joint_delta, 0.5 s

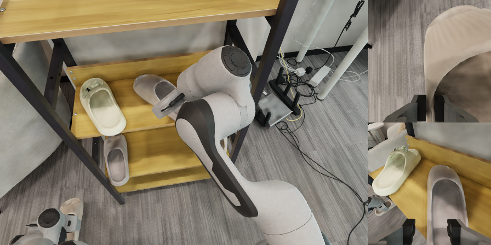R joints 18 -15 2 -80 14 98 28, 450 -42 790, 43 40 -81, 63 -77 -5, 39. L joints 33 -4 17 -159 53 169 49, 297 540 164, 10 32 -94, -7 -94 -33, 9. Camera -1 7 1328, 55 -10 -83, -17 -98 0

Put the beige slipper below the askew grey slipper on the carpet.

R500500500500500500500501 L771734336623475717635491
